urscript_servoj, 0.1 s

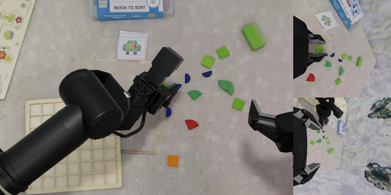R joints 21 -10 -10 -161 -20 80 -1, 358 -222 225, 80 14 -58, 17 -99 -1, 107. L joints -30 25 -54 -99 54 58 24, 432 -7 29, 44 -37 -82, -64 -77 0, 35. Camera 154 34 1085, 22 0 -97, 1 -100 0
servoj([0.3729, -0.1716, -0.1701, -2.8059, -0.3553, 1.3983, -0.0096]) # right
rq_move(0) # right
servoj([-0.5284, 0.4370, -0.9387, -1.7281, 0.9412, 1.0067, 0.4180]) # left
rq_move(170) # left

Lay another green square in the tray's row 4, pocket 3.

servoj([-0.5219, 0.4339, -0.9524, -1.7065, 0.9259, 0.9855, 0.4059]) # left
rq_move(171) # left
